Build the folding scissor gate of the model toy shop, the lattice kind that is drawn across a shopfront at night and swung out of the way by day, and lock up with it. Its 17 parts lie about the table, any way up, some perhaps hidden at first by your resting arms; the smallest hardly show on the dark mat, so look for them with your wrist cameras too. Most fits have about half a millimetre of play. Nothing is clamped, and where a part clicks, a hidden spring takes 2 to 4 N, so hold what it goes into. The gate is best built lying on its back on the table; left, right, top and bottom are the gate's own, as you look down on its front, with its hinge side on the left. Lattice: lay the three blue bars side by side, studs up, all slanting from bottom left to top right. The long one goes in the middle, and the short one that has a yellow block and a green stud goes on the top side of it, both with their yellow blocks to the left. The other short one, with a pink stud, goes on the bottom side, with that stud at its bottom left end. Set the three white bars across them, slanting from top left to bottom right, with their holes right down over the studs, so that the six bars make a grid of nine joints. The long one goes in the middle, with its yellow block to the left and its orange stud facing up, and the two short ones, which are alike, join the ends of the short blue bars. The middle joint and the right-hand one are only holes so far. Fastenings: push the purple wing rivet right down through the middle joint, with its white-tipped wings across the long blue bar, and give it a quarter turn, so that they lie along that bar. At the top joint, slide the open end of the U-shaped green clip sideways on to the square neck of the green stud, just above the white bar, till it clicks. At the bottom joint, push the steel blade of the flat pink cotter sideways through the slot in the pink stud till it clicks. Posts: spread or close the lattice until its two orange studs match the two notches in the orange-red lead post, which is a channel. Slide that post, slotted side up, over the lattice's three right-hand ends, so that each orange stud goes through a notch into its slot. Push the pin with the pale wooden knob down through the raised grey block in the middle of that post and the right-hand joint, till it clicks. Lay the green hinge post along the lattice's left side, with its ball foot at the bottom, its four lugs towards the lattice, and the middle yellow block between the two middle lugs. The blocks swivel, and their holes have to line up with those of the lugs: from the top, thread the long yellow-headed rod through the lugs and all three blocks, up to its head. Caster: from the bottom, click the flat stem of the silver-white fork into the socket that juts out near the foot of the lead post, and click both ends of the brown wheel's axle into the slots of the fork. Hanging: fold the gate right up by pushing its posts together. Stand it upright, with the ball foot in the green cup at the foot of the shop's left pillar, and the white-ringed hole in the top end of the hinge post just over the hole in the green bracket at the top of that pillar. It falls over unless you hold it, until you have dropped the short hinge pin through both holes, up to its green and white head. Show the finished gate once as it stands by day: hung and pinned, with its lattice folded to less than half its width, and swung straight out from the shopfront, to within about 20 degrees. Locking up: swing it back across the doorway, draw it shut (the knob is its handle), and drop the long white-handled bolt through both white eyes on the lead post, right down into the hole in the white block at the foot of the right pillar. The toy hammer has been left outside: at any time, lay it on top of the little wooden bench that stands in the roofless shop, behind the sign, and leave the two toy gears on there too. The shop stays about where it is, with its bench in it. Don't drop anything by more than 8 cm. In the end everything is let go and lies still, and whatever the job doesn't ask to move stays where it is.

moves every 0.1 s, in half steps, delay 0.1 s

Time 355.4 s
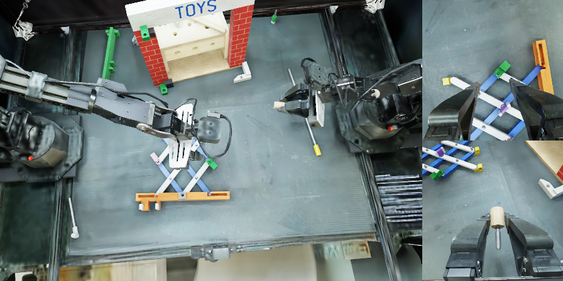C571 R542681332416554509512502599018 L500683301551586494491498400038

R475542479510494506490
R484556495
R490566494
R495558494
